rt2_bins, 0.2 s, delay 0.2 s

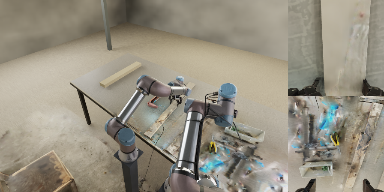R 373 -261 477, 49 0 -87, -2 100 -1, 87. L 761 243 8, -17 -1 -98, 4 -100 0, 75. Camera -516 -347 1220, 62 48 -62, 61 -79 0

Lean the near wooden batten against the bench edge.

0 128 128 128 128 128 128 0 127 128 138 128 128 128 151
